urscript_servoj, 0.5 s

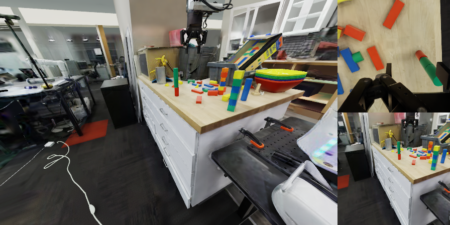R joints -1 0 16 -113 2 115 22, 542 144 258, 1 3 -100, 17 99 3, 67. Camera -9 538 250, 82 -34 -47, -41 -91 -6
servoj([-0.0247, 0.0037, 0.2712, -1.9791, 0.0391, 2.0052, 0.3799])
rq_move(61)

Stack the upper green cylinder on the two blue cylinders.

servoj([0.0652, 0.3392, 0.2885, -1.6308, -0.0863, 1.9651, 0.5207])
